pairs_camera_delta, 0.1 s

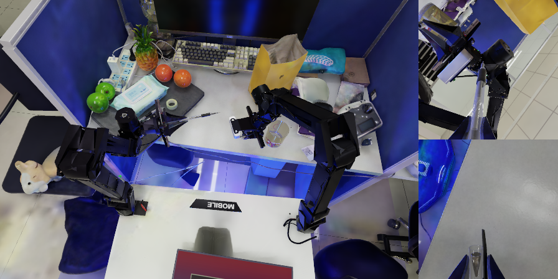R 142 -14 962, -36 46 81, -25 -89 39, 14. L -88 -67 848, 97 -21 12, -15 -92 -37, 8. Camera 894, 1 -47 -88

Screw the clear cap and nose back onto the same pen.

R: position x=-2 y=-20 z=-36 rotation rx=+9.3 ry=-2.4 rz=+1.3 grip=-14 | L: position x=+0 y=+0 z=+0 rotation rx=-0.1 ry=+0.0 rz=+0.0 grip=-8
